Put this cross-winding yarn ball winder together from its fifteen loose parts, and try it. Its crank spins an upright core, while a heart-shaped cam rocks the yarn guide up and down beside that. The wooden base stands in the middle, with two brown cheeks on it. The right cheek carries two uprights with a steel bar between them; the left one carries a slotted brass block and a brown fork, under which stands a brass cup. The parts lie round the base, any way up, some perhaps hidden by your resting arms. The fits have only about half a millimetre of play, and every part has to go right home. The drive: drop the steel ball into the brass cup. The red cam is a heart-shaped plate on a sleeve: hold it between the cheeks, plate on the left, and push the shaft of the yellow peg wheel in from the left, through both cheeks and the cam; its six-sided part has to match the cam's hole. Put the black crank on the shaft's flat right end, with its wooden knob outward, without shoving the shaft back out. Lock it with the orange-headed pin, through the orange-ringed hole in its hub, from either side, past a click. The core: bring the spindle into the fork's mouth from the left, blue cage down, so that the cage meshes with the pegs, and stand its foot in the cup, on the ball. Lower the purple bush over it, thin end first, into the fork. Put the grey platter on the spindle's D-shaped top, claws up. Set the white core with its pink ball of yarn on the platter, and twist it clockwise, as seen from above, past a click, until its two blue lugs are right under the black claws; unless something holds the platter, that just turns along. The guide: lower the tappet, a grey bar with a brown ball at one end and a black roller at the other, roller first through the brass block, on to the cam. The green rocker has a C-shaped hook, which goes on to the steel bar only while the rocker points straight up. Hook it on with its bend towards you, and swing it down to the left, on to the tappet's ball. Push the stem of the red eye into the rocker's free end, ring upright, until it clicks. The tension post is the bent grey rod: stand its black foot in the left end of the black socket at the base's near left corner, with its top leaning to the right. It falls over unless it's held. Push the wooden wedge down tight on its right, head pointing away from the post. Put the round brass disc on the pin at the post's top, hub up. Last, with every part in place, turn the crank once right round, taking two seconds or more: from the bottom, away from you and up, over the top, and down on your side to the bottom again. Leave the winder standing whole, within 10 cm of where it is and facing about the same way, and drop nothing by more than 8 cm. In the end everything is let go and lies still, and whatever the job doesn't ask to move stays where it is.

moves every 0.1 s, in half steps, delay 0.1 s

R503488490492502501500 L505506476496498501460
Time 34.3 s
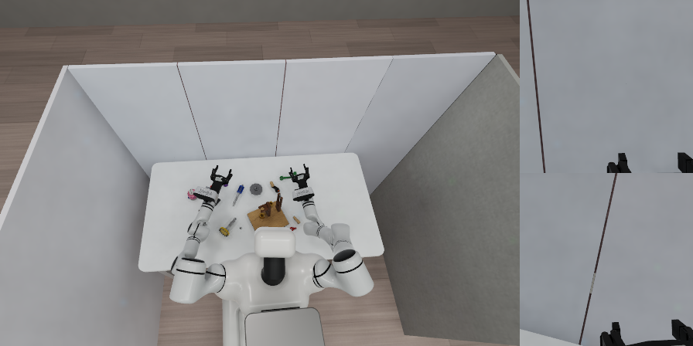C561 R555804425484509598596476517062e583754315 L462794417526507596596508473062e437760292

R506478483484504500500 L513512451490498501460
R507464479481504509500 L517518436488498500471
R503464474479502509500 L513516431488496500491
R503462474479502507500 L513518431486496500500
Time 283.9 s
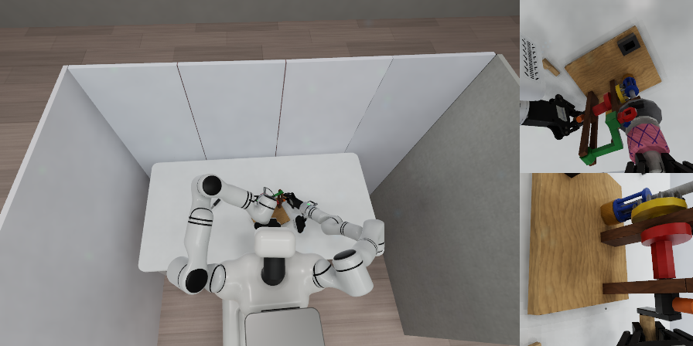C561 R539827395448557564475418552017e608741315 L510782373502586550400500505023e467680337

L500518498
L498518498
L500512498
L500512500
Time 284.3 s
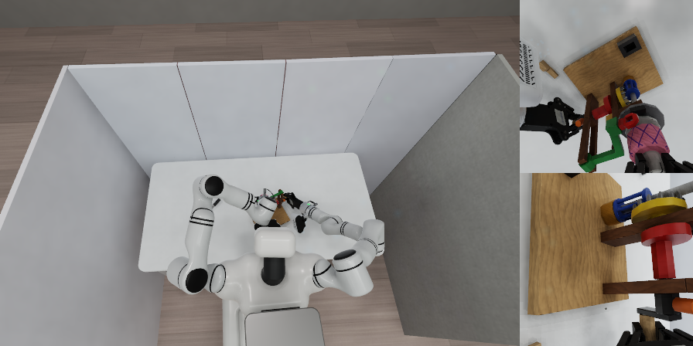C561 R539827395448557564475418552016e608741315 L510785373502586550400500505023e467681338

L500514500
L498510498498506500490
L500504498498514500490
L498500500500524500490
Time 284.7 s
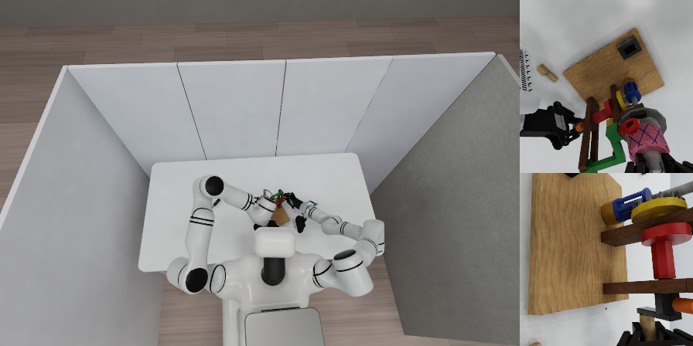C561 R539827395448557564475418552016e608741315 L511787373504587550400500509023e466682338

L498500500500532500490
L498500500498534498490
L498500500498532498490
L498500500500532498490
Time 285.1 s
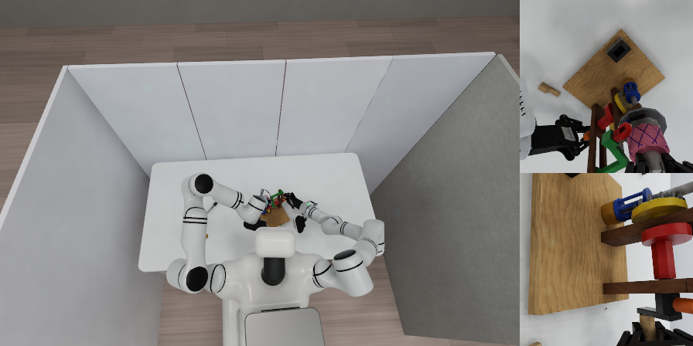C561 R539827394448557564475418552017e608741315 L511787373515587547405499532023e458681339

L498500500500534498490e446504499
L498500500498534498490e446504497
L498500500498532498490
L498500502498530498490
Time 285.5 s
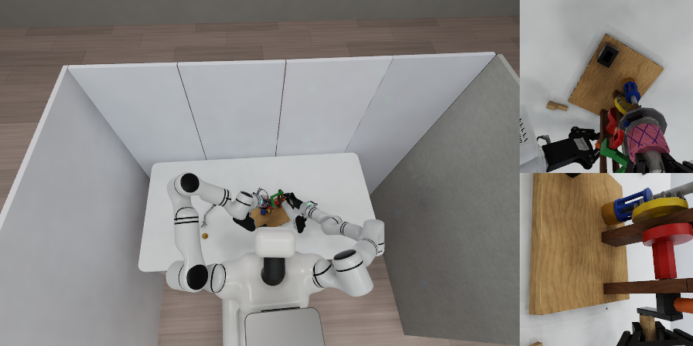C561 R539827394448557564475419552017e608741315 L511787373527587542417499556023e448681338

L498500502498530498490
L498500502498532498490
L498500502498532498490
L498500502498530498490
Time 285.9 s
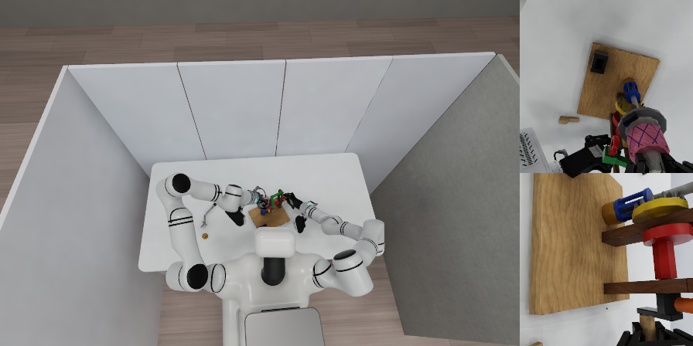C561 R539827394448557564475419552017e608741315 L511787373539587532438499578023e442679336

L498500502498530500490e474510497
L498500502498530500490e458534500
L497500504498528498490
L497502504498522498490
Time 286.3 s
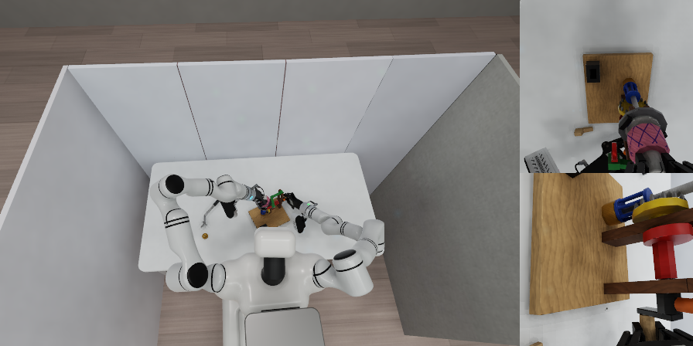C561 R539827394448557564475419552017e608741315 L511786373544587522458498591023e437681336

L497502504496516497490
L498502500496508497490
hold
hold
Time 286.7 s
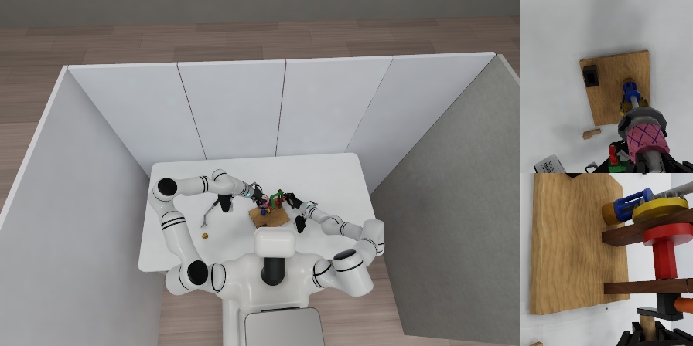C561 R539827394448557564475419552017e608741315 L510786374547587516468500595023e432688336

hold
hold
R500498500500500500514 L500500500500500500536
R500498500500500500513 L500500500500500500536
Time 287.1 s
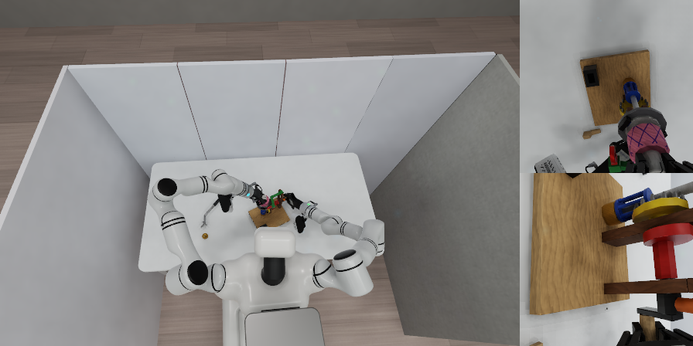C561 R539827394448557564474419552017e608741315 L510786374547587516468500595025e432688336

R500498500500500500510 L500500500500500500530
R510502503 L500500500500500500510
R510502503
R508502503
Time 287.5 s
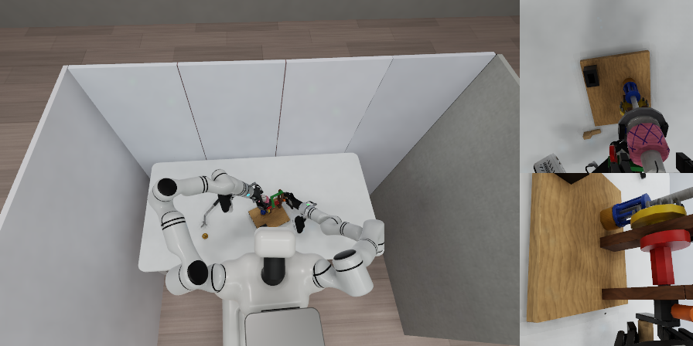C561 R537827394448557564475418552028e608741315 L510787373547587516468500595058e432688336

R508502503
R504500503
hold
hold
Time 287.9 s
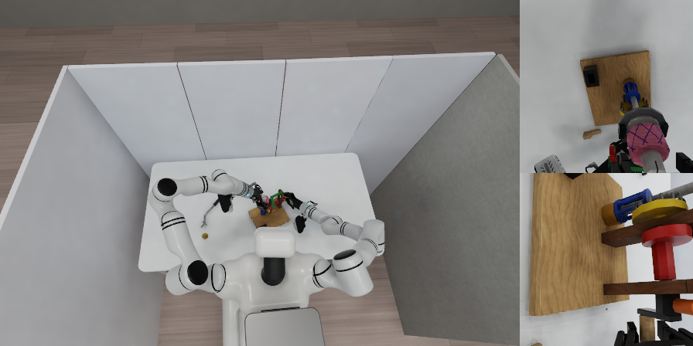C561 R539827394448557564474419552028e608741315 L510787373547587516468500595058e432688336

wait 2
R507492491 L494488499
R517486482 L488474496
R524484475 L482464496
R522480473 L478462495
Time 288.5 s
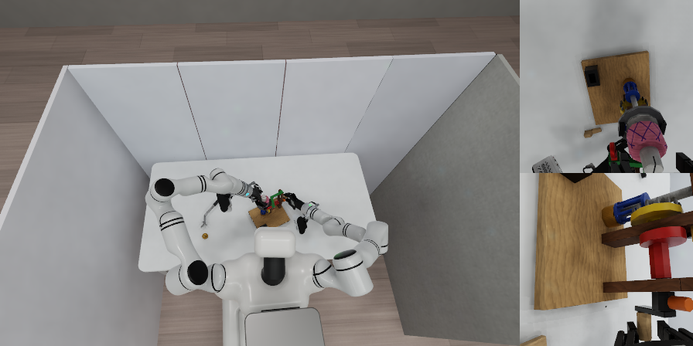C561 R541825391448557564474418551028e612739311 L509783373547587516468500595058e429685334

R526472469 L467456493502504502500
R529468464 L453454490501508504500
R519482478 L439474488503516508460
R505496493 L431496487504522513460
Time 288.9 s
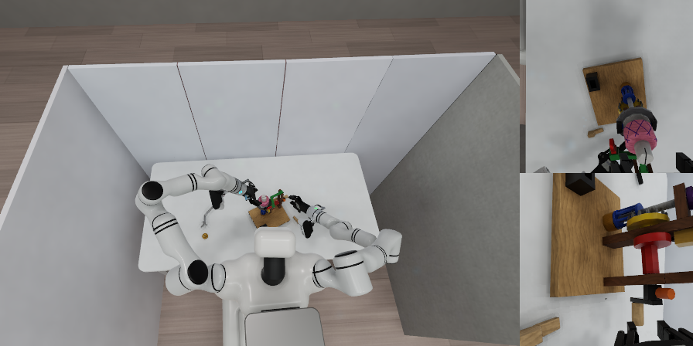C561 R546820386448557564474419552028e617737304 L500775370546588513477498597045e424682330

L429514486502524514470
L433522489502524512489
L445522491501516508500
L447528491501516508500
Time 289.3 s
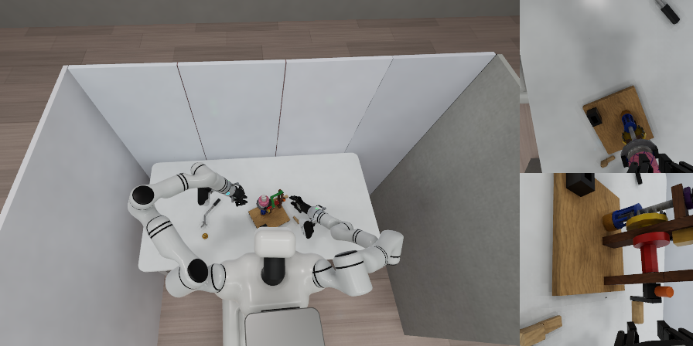C561 R546820386448557564474418552028e618737304 L487779367540591507494495600015e419683327

L445534491503520510500
L443538488502518512500
L445542487501520510500
L445546487501522510500
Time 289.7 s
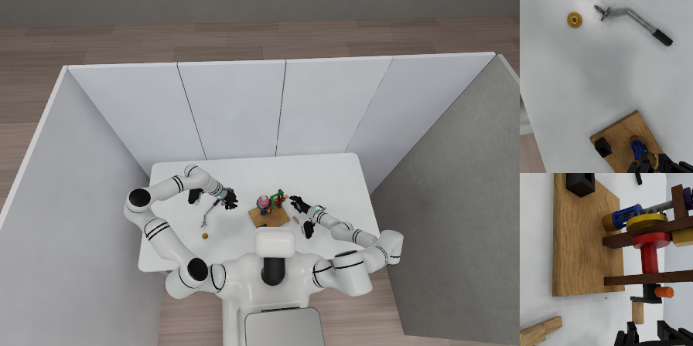C561 R546820386448557564474418552028e618737304 L478785365534594504509492599015e416686326

L443550486501520510500
L467530490501510506500
L467530491501510506500
L457538490503520508500
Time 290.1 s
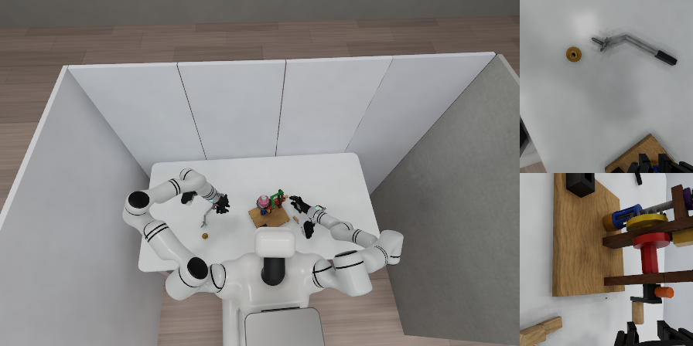C561 R546820386448557564474418552028e618737304 L469793363529596501523492597015e414690325

L443550486500520512500
L467530490499510506500e490524497
L469530492501510506500e489524494
L457542490503518508500
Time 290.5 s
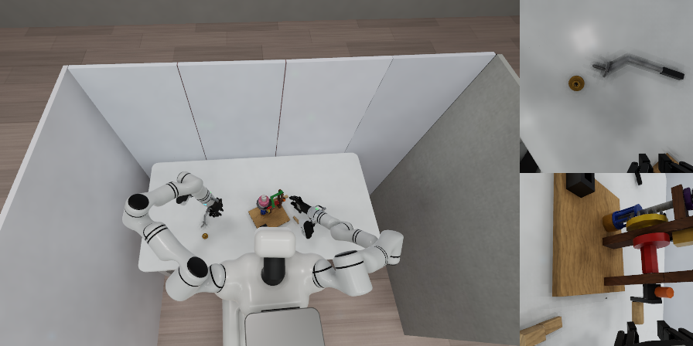C561 R546820386448557564474418552028e618737304 L460800362523597500535492593015e412694324

L448550485501520510500
L467530491499512506500
L469528492501512506500
L463534491503516506500
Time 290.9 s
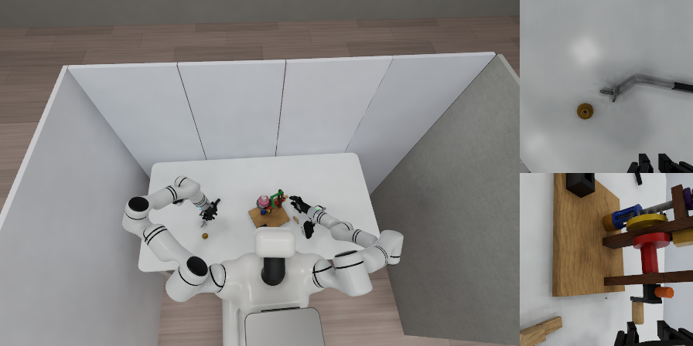C561 R546820386448557564474418552028e618737304 L451809360516599499549493587015e411698323

L461536487501514506500
L469530494501510506500
L478520495501506504500
L484516496499506504500
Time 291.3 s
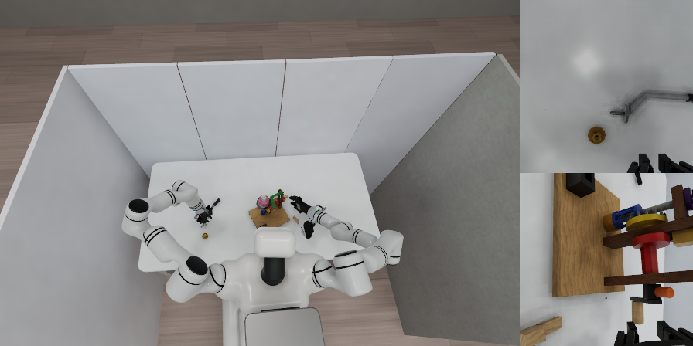C561 R546820386448557564474418552028e618737304 L444815358512599498556495583015e410701322

L484514496499506504500
L486514498502506502500
L486512496502506502500
L488510496
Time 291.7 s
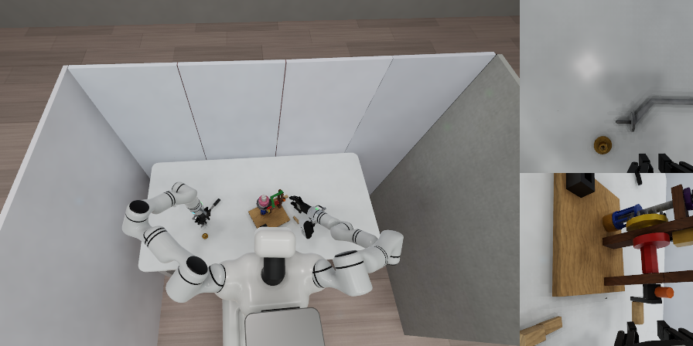C561 R546820386448557564474418552028e618737304 L442817357510599498560495580015e410702322

L490510499500504502500
L488510498
L490508497500504502500
L494504499
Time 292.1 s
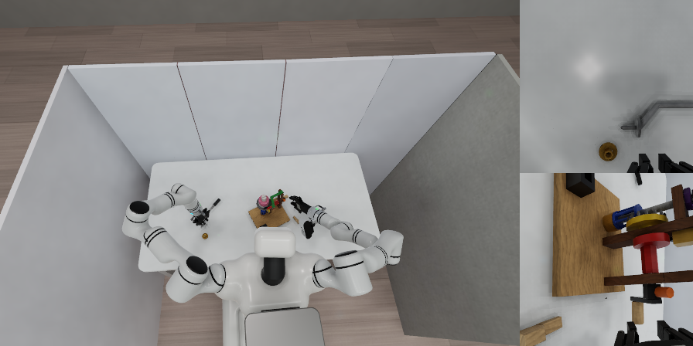C561 R546820386448557564474418552028e618737304 L439819357509600498562496578015e409703322

hold
hold
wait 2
L487514510
L473528523
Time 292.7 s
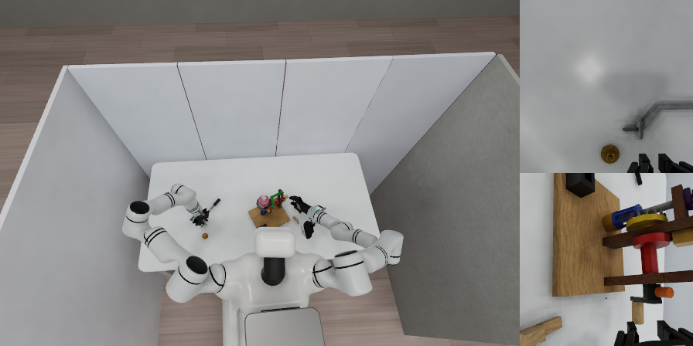C561 R546820386448557564474418552028e618737304 L438820358509600498563496577015e410704322

L480522515
L491526505
L497532504
L497532504
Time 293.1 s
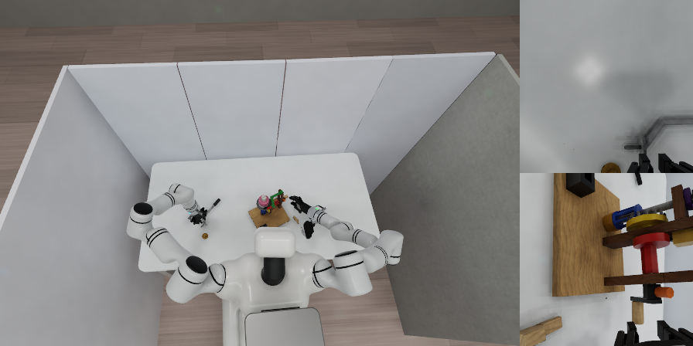C561 R546820386448557564474418552028e618737304 L435825360508600498563497578015e411708322

L498522502
L500518500
L500518500
L500518500
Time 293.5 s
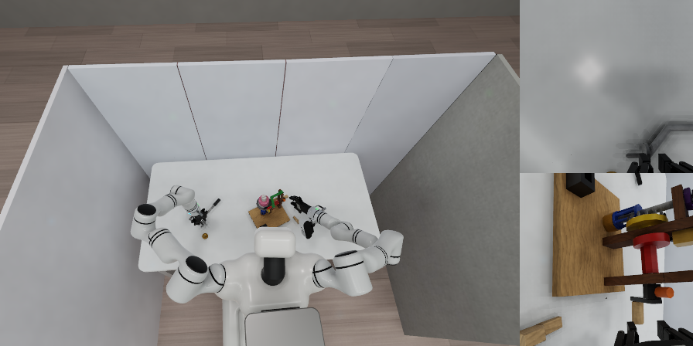C561 R546820386448557564474418552028e618737304 L435829360508600498563497578015e412712323

L500510500
L500510500
L500512500
L500516498
